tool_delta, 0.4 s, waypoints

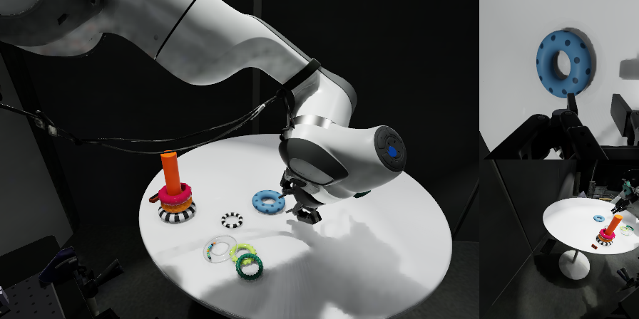R 115 429 556, -29 74 61, 41 67 -62, 37. Camera 508, -1 47 88, 100 1 0

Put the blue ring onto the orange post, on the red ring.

R512502531499498511499
